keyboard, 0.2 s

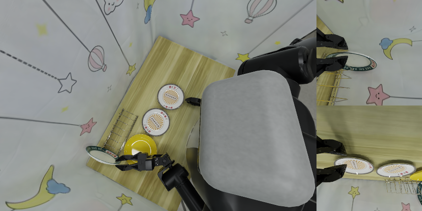R 190 823 186, -81 53 25, -51 -85 16, 26. L -211 742 -168, -99 9 -9, -9 6 99, 17. Camera 862, 0 98 19, 100 0 0

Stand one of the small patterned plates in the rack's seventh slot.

R> a7 f5 w3 L> d13 r2 z2
